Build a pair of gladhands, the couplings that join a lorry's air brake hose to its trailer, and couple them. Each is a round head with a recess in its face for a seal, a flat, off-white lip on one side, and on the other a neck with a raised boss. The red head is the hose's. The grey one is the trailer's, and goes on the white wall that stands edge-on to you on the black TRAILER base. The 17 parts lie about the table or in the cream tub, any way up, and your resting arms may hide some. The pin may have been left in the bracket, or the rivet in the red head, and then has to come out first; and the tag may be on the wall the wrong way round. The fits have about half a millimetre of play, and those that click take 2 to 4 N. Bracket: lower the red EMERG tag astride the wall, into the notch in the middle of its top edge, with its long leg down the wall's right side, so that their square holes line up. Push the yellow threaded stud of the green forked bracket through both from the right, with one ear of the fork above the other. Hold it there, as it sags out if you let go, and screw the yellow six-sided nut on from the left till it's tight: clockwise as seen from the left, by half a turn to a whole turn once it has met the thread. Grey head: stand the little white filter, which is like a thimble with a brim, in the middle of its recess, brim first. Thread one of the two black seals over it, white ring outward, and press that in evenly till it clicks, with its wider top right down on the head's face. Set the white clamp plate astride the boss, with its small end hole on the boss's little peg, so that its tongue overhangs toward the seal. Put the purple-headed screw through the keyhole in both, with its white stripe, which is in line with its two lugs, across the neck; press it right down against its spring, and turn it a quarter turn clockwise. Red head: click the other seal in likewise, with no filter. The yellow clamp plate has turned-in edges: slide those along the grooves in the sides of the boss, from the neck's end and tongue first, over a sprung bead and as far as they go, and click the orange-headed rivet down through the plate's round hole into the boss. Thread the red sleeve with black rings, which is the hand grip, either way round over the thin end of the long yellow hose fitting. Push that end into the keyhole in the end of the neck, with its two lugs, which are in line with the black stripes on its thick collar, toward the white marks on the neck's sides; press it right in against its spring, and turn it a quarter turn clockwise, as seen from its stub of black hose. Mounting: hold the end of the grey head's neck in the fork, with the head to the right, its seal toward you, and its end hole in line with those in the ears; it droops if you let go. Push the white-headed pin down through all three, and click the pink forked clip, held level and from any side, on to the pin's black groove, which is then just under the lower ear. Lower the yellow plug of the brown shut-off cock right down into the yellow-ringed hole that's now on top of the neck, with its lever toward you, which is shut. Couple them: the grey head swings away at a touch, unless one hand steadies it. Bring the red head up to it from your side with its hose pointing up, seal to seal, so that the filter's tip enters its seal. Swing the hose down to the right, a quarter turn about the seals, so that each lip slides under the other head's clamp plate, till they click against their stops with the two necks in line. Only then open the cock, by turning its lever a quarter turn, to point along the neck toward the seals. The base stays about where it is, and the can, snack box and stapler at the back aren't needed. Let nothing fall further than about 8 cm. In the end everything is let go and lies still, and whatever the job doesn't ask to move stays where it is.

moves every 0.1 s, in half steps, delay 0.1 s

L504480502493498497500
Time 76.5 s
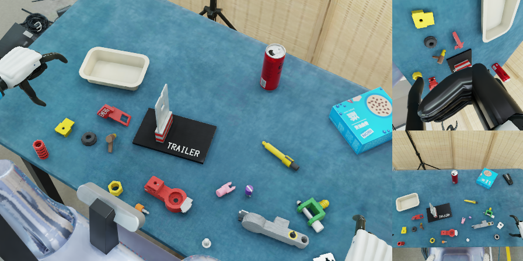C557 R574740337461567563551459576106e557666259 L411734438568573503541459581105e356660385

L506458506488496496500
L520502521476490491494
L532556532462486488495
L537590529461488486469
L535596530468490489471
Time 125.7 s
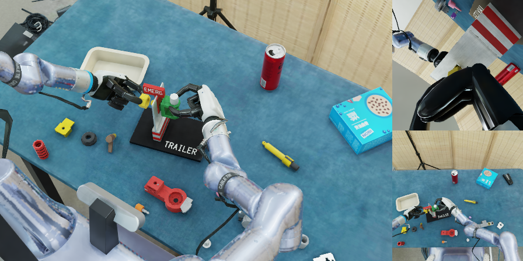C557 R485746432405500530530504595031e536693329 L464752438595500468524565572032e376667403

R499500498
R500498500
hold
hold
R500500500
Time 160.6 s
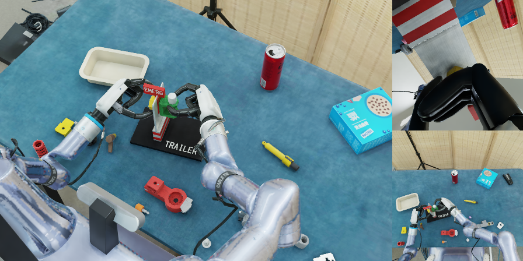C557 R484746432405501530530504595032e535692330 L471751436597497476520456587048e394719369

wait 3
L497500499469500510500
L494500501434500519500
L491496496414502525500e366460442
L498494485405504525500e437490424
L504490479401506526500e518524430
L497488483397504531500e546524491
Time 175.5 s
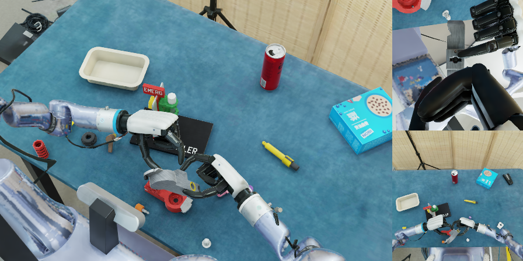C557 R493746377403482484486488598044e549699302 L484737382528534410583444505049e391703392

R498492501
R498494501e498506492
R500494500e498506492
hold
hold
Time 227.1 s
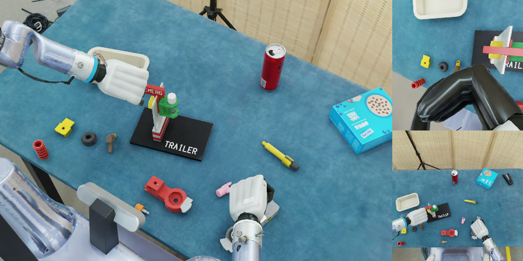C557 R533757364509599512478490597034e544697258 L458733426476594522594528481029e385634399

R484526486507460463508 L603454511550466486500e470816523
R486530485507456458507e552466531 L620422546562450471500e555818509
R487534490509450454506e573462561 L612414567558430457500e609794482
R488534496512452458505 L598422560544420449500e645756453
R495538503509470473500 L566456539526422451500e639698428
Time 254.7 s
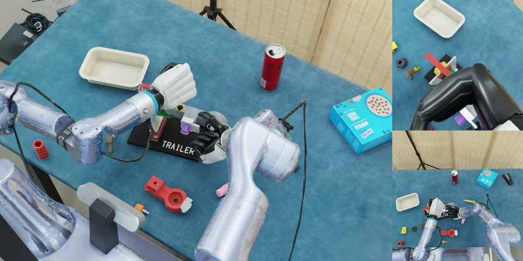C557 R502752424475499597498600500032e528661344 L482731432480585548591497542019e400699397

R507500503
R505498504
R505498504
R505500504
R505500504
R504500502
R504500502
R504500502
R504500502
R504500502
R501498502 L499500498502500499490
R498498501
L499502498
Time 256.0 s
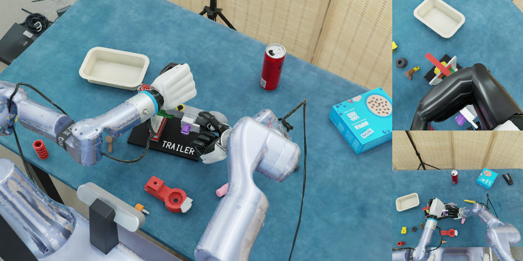C557 R502752424475499597498600500032e528661344 L482731432480585548591497542019e400700397

R496500500
L500508500
L500514500
L500510500
L501508502
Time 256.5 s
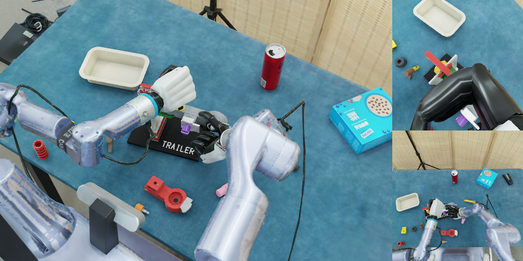C557 R502752424476499597499600501032e528661344 L482733432480585548591497542019e400700396

L501510502
L501508502
hold
hold
hold
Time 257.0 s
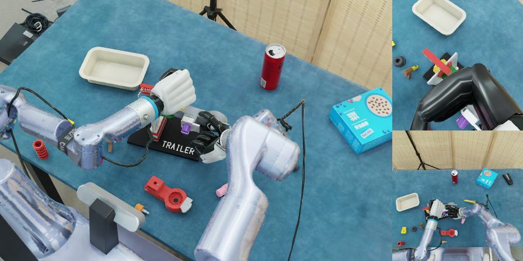C557 R502752424476499597499600501032e528661344 L482736432480586548591498542019e399701396

hold
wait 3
L501500502
L502504503498500501490
L501508502
L503510501
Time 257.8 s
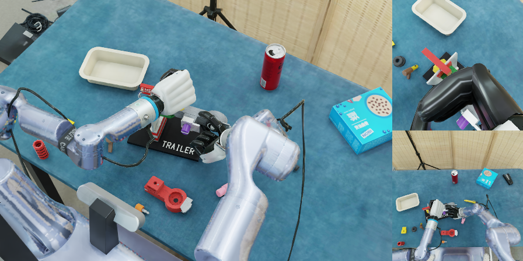C557 R502752424476499597499600501032e528661344 L482737432480586547591498542019e399701396

L503506501
L501504502
hold
hold
hold
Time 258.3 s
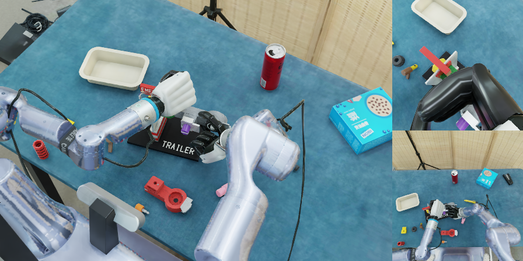C557 R502752424476499597499600501032e528661344 L482738432480586547591498542019e399702395

L503506501
L503512501
L500512500
L500508500
L501510502
L501508502
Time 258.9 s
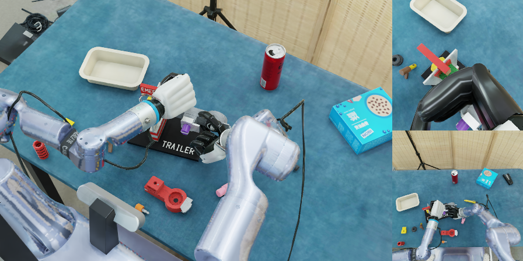C557 R502752424476499597499600501032e528661344 L482741432480586547591498542019e399703394

L500506500
L499508498
L499506498e503494505
Le504492507
hold
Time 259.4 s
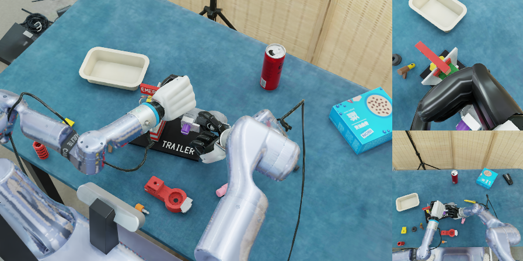C557 R502752424476499597499600501032e528661344 L482742432480586548591497542019e399703394

hold
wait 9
R506500499 L505502497
R511500495 L510502496
R515500493 L513502494
R517500494 L515500493
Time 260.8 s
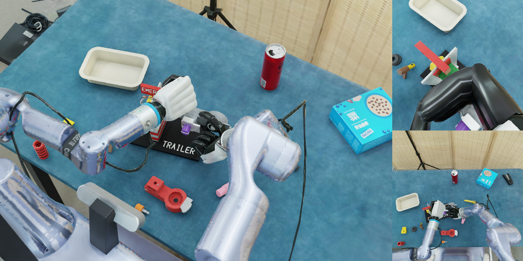C557 R503752424476499597499600501032e528661344 L483742432480585548591498542019e401703395

R517500494 L516500492
R518500496 L516500492
R515500498 L511500495
R509500499 L507500496e509494506
R507500500 L505500497e506494506
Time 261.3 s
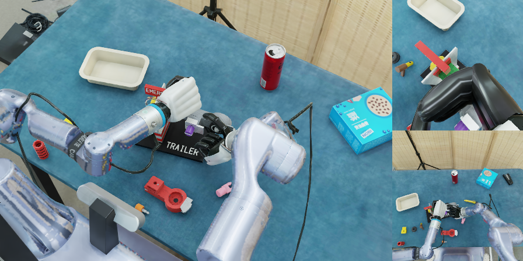C557 R505752423475499597498600501032e530661343 L485742431479585548590498543019e403703395

R507500500 L505500497
R507500500 L505500497
R507500500 L505500497
R506500501 L505500497
R504500500 L502500496
R504500500
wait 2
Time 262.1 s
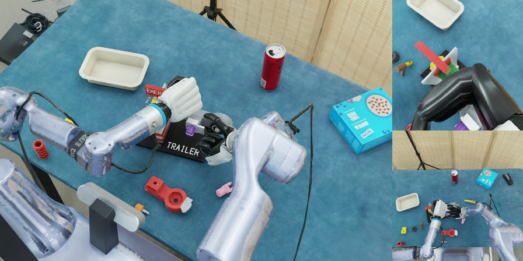C557 R505752423475499597498600501032e530660343 L485742431479586548591498542019e404702395

hold
L502500499502500499514
L502498499502500499506
L502498499500500500520
L500496500500500500517
L499494503502500499510
L499494506502498499505e504492507
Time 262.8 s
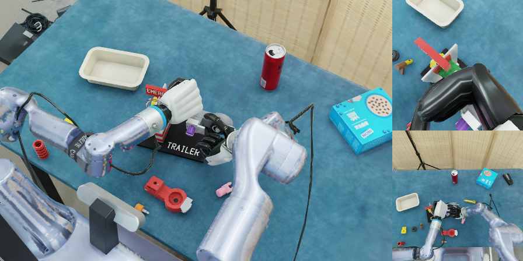C557 R505752423475499597498600501032e530660343 L486742430480586547591498541030e404702395

L497494507e504492507
L497492507
L499496506
L498498504
L499498503
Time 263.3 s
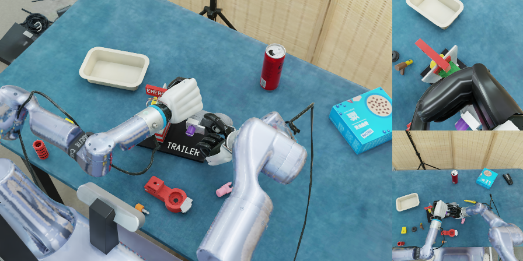C557 R505752423476499597498600501032e530660343 L486742430480586547591498542031e405702396

hold
R500500500500500500514
R500500500500500500506
R502500499500500500521
R501500497500500500518
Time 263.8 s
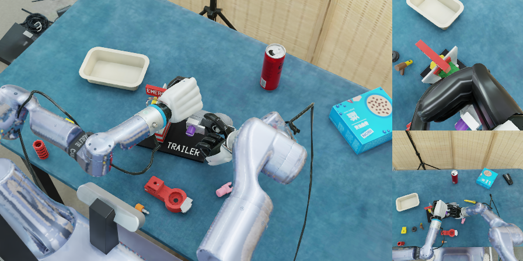C557 R506752423476499597499600501034e530660343 L486742430480586547591498542031e405702396

R497500495498500501510
R490502495498498501505
R492500498
R492500498
R493500497
R493500497
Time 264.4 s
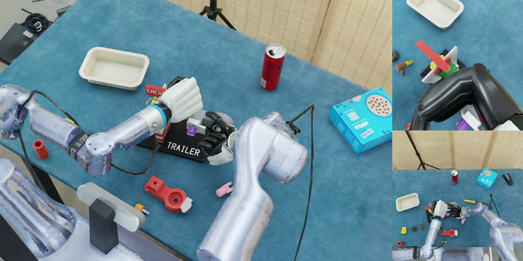C557 R506752423476499597499600501042e530660343 L486742430480586547591498542031e405702396

R496500498
hold
hold
hold
R493500474
R487500445
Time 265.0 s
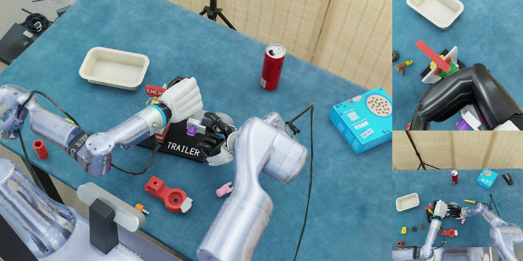C557 R505752421475499597499600501042e532659342 L486742430480586547591498542031e405702396

R507478428504498500500
R534452425510494496500
R569440436512492493500 L503470493
R584440446513488490500 L505440485
R595450444512488488500 L522450467499516510500
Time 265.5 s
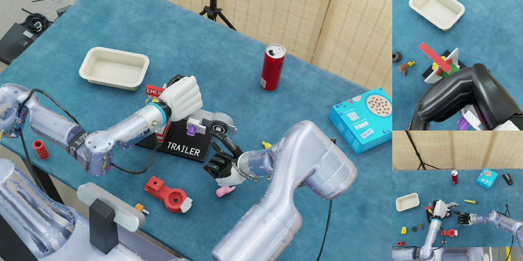C557 R511743403467494594503600507042e545648330 L486738430479585548590499543031e406700397

R593458438512488488500 L532480452496530524500
R592470432510490489500 L536518440493540530500
R590478428509490488500e524478440 L537540435492546533500
R587488420508488486500e519482446 L526562428489550535500
R590492421506492487500 L520568422488550533500
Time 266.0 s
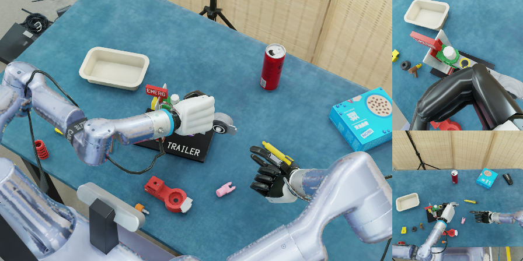C557 R534734386453489587513597519043e555641312 L493739416474582551597522512031e411691403

R585504413505490485500 L507576416486550530500
R578510410505488485500 L503580409484552527500
R567522407504488483500 L494582407481552523500
R561532404503486482500 L491578405479550520500
R542536427500490488500e510518478 L487574402474550511500e498490504
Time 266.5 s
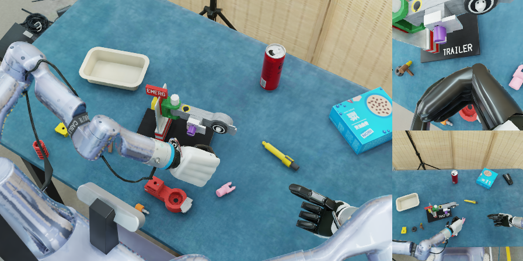C557 R553737364440493580525593527043e560642298 L495759394478583551583543465031e413682407

R532536452500496493500e507520496 L489570399470550504500e498496501
R511522479 L504554415469542488496
R505508492 L525538433470540474500
L547508481479530459500
L564484519489520448500
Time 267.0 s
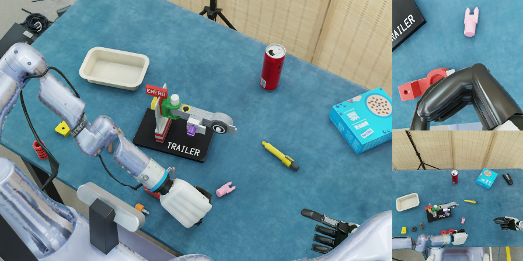C557 R558742355437495577528592529043e561645295 L498772375506593535563524426031e412684406

L570472553498510443500
L567470567505506443500
L542508542502502468500
L520546506498502492500
Re497498511 L509534492
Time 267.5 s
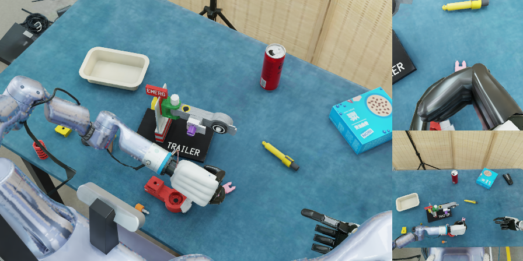C557 R558742355437495578528592529043e561645295 L512770387543584533562499422031e410698398

Re497498511 L502512492
L500500496
L500500496
L500500496
L500500496
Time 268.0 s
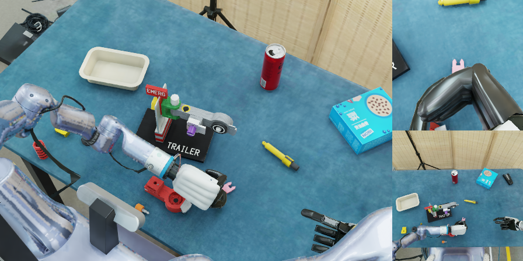C557 R558742355437495578528592528043e561645296 L513773386544584533562499421031e413701396

L500500496
L500500496
hold
hold
hold
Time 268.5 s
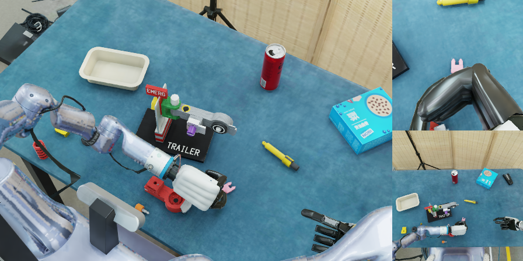C557 R558742355437495578528592528043e561645296 L513773386544584533561499421031e414702396

L504516502
L506530506
L508530505500498500500
L509526504
L508520505
L506516506
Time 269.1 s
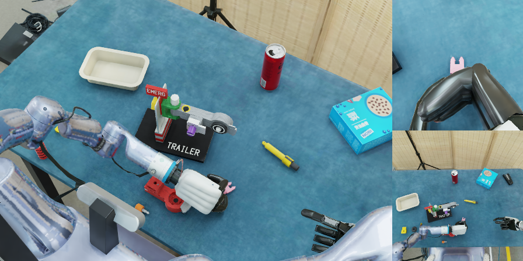C557 R558742355437495578528592528043e561645296 L514779386544584533561499421031e419705391

L505510504499498498493
L506504501499500498493
L503500501499500498490
L504498502500498500493
L502498503500498500483
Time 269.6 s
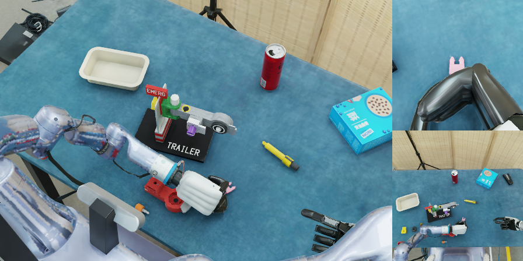C557 R558742355437495578528592528043e561645296 L515782387544584533561499421020e423708387

L500498504500500500485
L500498504500500500489
L502498499499500498489
L502498499499500498489
hold
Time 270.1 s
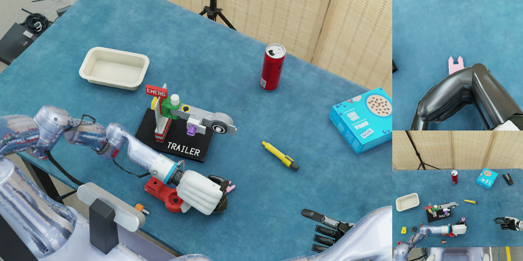C557 R558742355437495578528592528043e561645296 L515781387544583533562498421016e423707388

hold
hold
hold
L500470500
L500440500
L475420513506486499490
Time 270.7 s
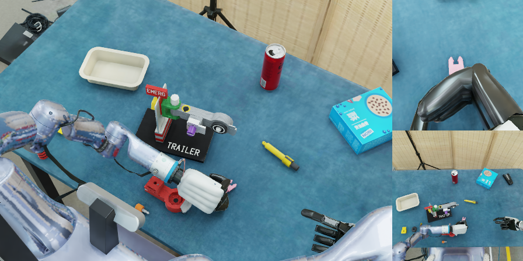C557 R558742355437495578528592528043e561645296 L516777387545583533562498421016e418706390

L454412524510470496490
L421436539510460494490
L400464555512454493490
L390488561511452495490
L394490561510454494490
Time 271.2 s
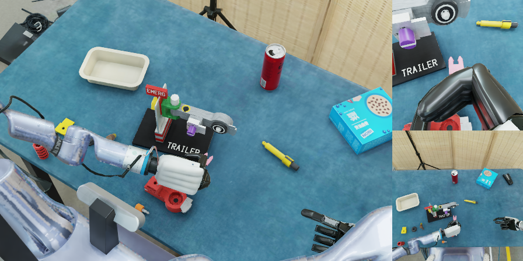C557 R558742355437495578528592528043e561645296 L499761396537576554582501443016e387703390

L408496576511456491490
L421496586511458491490
L458498577506474494490
L492502564502490499490
L505498535
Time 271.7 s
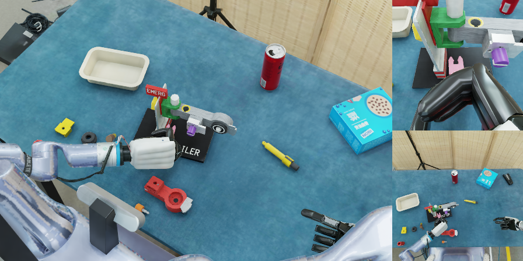C557 R558742355437495578528592528043e561645296 L481760415521569569596500471016e373708371

L502498511
hold
hold
L500502504497504499490
L502502508496508500490
L502502511498506501490
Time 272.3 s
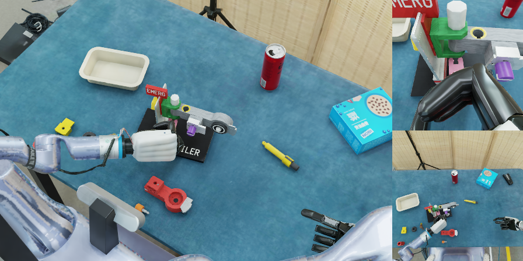C557 R558742355437495578528592528043e561645296 L482760418523570568595499469016e374707375

L502502508
L502502508
L504500510
L502500511
L502500511
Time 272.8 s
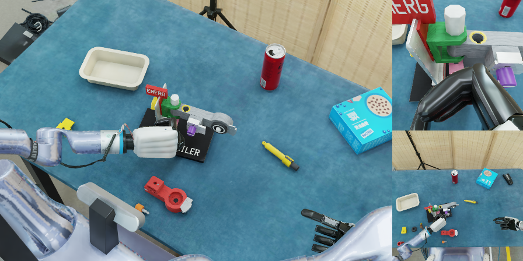C557 R558742355437495578528592528043e561645296 L483760421524570567595499468016e375706379

L500500507
hold
hold
hold
L500500504
L502500508500502500490
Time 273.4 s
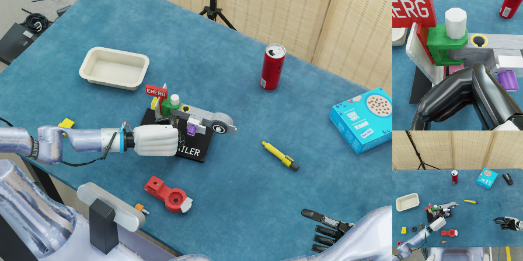C557 R558742355437495578528592528043e561645296 L483760422524570567595499468016e376706380

L501500513
L498498515
L499498510
L499500506
L498500504
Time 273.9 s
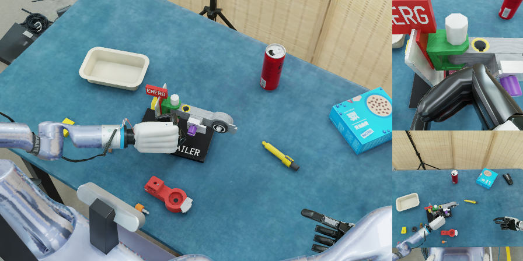C557 R558742355437495578528592528043e561645296 L484760423525570567594499466016e377705382

L498500504
L498500504
L498500504
L498500504
L498500504
L498500504
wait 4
L499498503503498501514
L500498500501498502507
L501498497500500500514
L503498493499500498512
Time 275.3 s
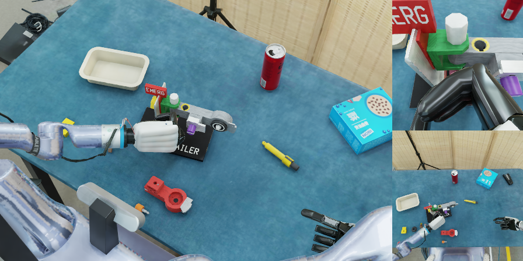C557 R558742355437495578528592528043e561645296 L483760424523570568595500468018e377705381

L503500493500500500507
L502502492500502500505
L503502493
L503502493
L503502493
